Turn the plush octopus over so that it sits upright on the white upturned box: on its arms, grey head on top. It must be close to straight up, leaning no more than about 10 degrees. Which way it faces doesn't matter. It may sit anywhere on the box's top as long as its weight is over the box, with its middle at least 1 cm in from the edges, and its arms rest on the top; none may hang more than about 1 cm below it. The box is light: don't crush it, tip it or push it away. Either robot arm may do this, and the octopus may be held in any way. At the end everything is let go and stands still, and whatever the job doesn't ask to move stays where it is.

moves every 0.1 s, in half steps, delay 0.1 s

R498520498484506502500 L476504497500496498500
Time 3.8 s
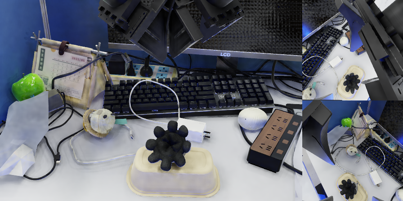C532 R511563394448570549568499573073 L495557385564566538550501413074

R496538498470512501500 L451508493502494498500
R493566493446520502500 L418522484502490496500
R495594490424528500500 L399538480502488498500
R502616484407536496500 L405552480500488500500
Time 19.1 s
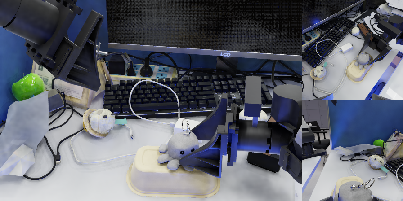C532 R510615396403507521521500598075 L470566380562561548560502420074

R499462508506500497500
R505444506503500490500
R509436505502500484500
R522442500496502476500
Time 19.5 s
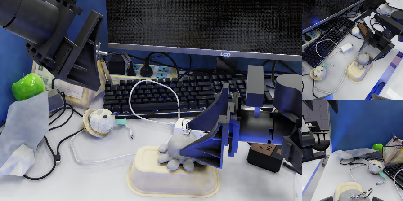C532 R510607396402506521521496598075 L470566380562561548560502420074

R533458492487502471500
R543484487479502470500
R545498485477502472500
R536514480477500476500
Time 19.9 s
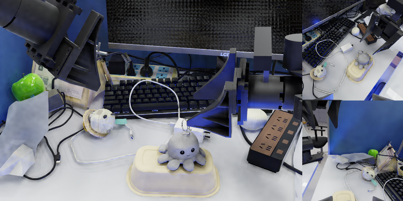C532 R514593398404513524523490597075 L470566380562561548560502420074

R528514477482498482500
R516510480489496489500
R511502487495496492500
R505496493
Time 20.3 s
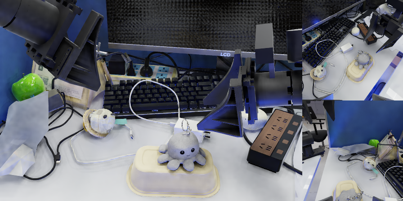C532 R518596396406524524524498597075 L470566380562561548560502420074

R502490498
R502484500506496501500
R500484502506496501500
R500484502506496501500
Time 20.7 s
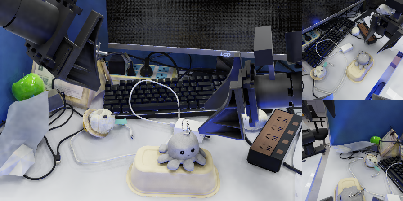C532 R518597395406526523523499597075 L470566380562561548560502420074

R500488500
R500494498
hold
hold
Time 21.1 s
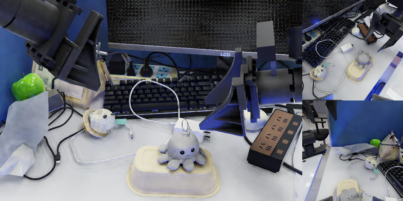C532 R518595395406525522522496598075 L470566380562561548560502420074

hold
hold
hold
hold
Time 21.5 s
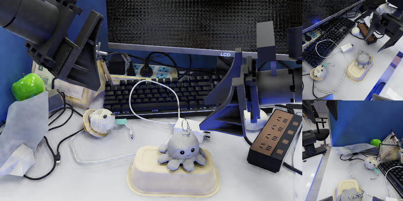C532 R518595395405525521521497598075 L470566380562561548560502420074

hold
hold
hold
hold
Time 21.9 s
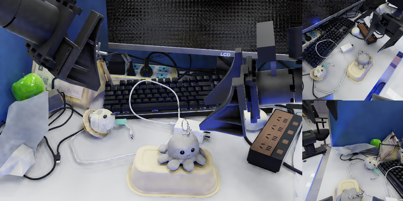C532 R518595395405525521521497598075 L470566380562561548560502420074

hold
hold
hold
hold
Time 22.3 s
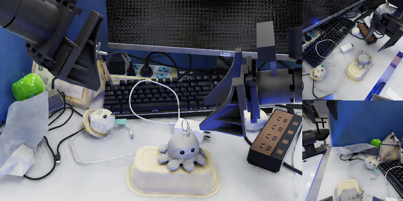C532 R518595395405525521521497598075 L470566380562561548560502420074

done
